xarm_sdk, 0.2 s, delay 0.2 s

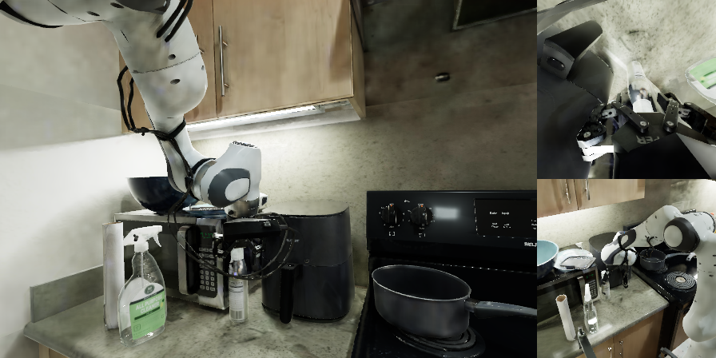R 644 67 152, 28 23 -93, -64 77 0, 80. Camera 6 -292 391, 93 38 0, 38 -92 -3
arm.set_servo_cartesian([643.8, 67.2, 152.4, 179.8, 21.2, -140.6])
arm.set_gripper_position(769)

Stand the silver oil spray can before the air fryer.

arm.set_servo_cartesian([644.9, 70.1, 149.2, 179.9, 21.7, -140.1])
arm.set_gripper_position(763)
